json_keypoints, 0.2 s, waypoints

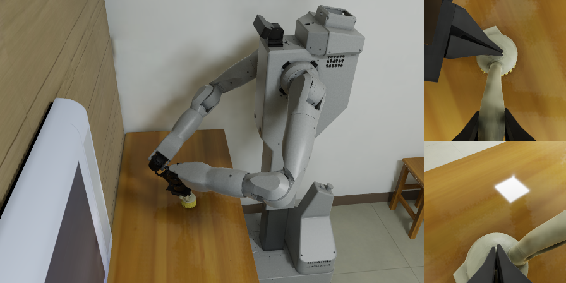R 484 139 62, -67 51 -54, 60 80 1, 2. L 511 207 121, -10 -40 -91, -92 38 -6, 22. Camera 536 1577 1343, -10 -82 -56, -99 12 0
{"right": {"points": [564.6, 78.5, 127.0, 477.2, 130.5, 62.3, 490.3, 148.1, 62.5]}, "left": {"points": [523.2, 255.3, 230.7, 491.2, 215.2, 120.2, 530.3, 199.1, 122.8]}}

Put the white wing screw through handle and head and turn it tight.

{"right": {"points": [563.6, 77.8, 125.2, 476.9, 130.4, 60.3, 488.9, 146.4, 60.5]}, "left": {"points": [521.4, 254.5, 228.1, 499.1, 210.5, 118.2, 517.6, 202.9, 119.4]}}
